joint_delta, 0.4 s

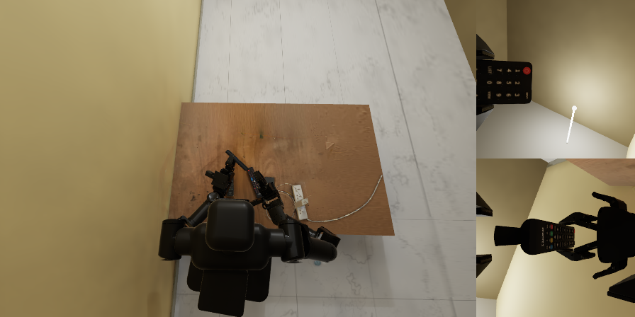R joints 17 -50 49 -114 84 35 -24, 355 -129 311, 86 49 14, -31 29 91, 37. L joints 4 13 -41 -81 111 -10 -45, 452 17 298, 86 -33 40, -31 29 90, 44. Camera 66 -30 1509, 30 1 -95, 2 -100 -1

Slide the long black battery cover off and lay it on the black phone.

R528557509535520556467502 L491505464502524453483480
